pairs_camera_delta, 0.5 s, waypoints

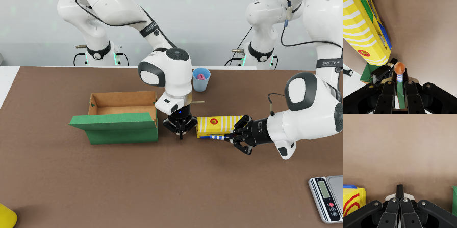R 37 84 1022, 6 78 62, -100 7 0, 0. L 193 80 903, -63 22 74, -13 92 -38, 11. Camera 896, 0 -59 -81

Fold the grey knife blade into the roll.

R: position x=-3 y=-3 z=-2 rotation rx=-0.5 ry=-0.1 rz=+0.3 grip=-1 | L: position x=-16 y=-84 z=-3 rotation rx=+11.0 ry=+13.0 rz=+3.0 grip=-10
